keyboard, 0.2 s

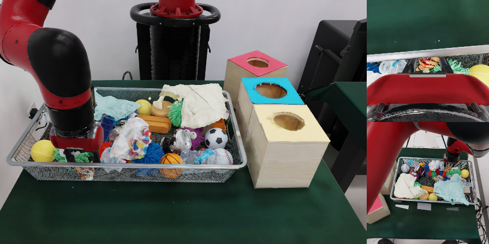R -207 477 455, 0 100 0, -100 0 7, 45. Camera 521, 2 61 79, 100 -4 0

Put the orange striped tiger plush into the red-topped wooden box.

> f2
